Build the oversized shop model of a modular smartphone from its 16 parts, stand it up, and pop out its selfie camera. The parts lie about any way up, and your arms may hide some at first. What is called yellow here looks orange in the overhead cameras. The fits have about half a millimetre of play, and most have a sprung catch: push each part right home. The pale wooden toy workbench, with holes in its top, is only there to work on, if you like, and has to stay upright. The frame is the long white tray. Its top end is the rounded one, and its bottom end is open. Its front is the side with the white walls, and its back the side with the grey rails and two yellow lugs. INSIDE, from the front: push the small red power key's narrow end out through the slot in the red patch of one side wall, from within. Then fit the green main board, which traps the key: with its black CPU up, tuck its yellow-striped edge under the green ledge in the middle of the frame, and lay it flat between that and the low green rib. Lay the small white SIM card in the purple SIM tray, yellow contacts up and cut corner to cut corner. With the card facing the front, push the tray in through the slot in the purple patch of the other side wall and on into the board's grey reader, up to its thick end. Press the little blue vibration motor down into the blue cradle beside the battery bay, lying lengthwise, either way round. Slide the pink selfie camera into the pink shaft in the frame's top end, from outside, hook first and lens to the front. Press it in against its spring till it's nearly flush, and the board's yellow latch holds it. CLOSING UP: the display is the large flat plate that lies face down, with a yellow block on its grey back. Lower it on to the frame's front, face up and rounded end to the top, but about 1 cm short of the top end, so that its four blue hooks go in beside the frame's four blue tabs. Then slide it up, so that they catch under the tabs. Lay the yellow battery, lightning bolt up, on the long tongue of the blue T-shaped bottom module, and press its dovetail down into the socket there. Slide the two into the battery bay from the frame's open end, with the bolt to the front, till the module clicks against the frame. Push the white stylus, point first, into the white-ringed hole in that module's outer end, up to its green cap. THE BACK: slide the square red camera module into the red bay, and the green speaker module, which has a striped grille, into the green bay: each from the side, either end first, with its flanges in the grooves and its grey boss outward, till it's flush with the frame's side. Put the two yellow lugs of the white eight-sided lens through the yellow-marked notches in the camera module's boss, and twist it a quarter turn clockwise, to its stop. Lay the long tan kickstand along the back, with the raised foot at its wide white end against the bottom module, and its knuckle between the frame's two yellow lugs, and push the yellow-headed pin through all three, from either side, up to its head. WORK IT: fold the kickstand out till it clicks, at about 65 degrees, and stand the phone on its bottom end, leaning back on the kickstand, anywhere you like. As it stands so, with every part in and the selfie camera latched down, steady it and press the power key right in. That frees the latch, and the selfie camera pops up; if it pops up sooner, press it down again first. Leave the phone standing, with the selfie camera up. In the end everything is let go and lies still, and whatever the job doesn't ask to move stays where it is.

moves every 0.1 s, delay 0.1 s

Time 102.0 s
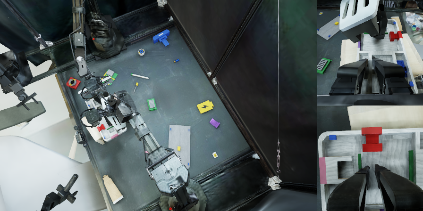C573 R446723301459587474451503587006 L444720319541557429586501551007

R496487499502500504500
R496487498502499504500
R496488498502499503500
R496488498501499503500
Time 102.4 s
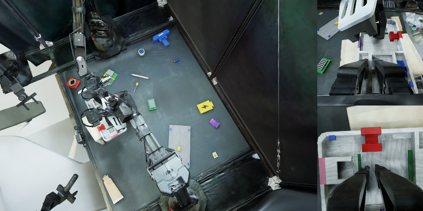C573 R446723301458587475452502588006 L444720319541557429586501551007

R496488498501499503500
R496488498501499503500
R496488498501499503500
R496488498502499503500
R496488498501499503500
R496488498501499503500
R496488498501499503500
R496488498501499503500
R496488499501500503500
R496488498501499503500
R496488498501499503500
R496488498501499503500
R496488498502499503500
R496488498502499503500
R496488498501499503500
R496488498501499503500
R495488497501499503500
R493488497501499503500
R490487495502499503500
R488487494502499503500
R486487493501499503500
R484487491501498503500
R484486491502498503500
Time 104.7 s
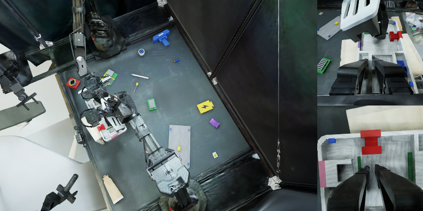C573 R445723301458587475453503588006 L444720319541557429586501551007

R483485492502499504500
R486486494502499504500
R487485494502499504500
R486486493501499503500
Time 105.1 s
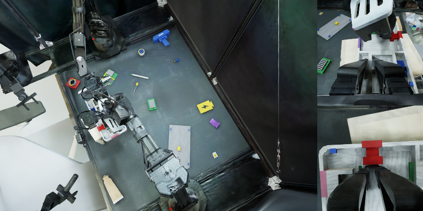C573 R442723299458587475452502588006 L444720319541557429586501551007

R487486493501499503500
R487485494502498504500
R487484495502498504500
R489485496502498504500
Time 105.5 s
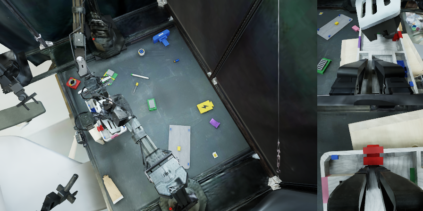C573 R441723298458587475453503588006 L444720319541557429586501551007

R490486496501499503500
R491486497501499503500
R491485497502499504500
R491487497502498504500
